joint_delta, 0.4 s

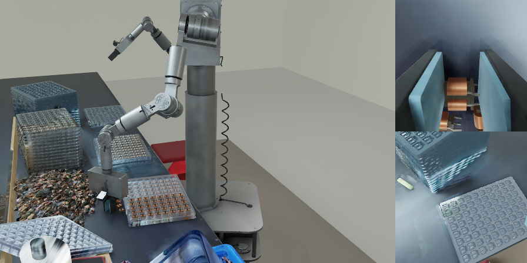R joints 129 -86 71 105 0 -98 -161, 528 -415 404, 72 -3 -69, -1 -100 3, 82. L joints -99 -63 110 -54 -34 59 -63, 337 618 16, 0 0 -100, 90 -43 0, 19. Torso joints 128. Base. Camera -64 2133 885, 4 -94 -34, -100 -4 0

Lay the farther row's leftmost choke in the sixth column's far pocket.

L515515493435501538480496 B500500500
